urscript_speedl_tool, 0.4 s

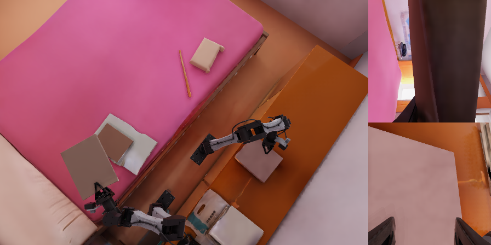R 525 1293 69, 1 62 -78, -58 -63 -51, 55. L -435 1075 -116, -54 -4 84, 1 -100 -4, 21. Camera 1728, 0 98 19, 100 0 0

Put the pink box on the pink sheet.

speedl(in_tool([0.096, 0.001, 0.107, 0.08, -0.15, 0.39]), a=5) # right
rq_move(115) # right
speedl(in_tool([0.000, 0.000, 0.000, 0.00, 0.00, 0.00]), a=5) # left
rq_move(255) # left
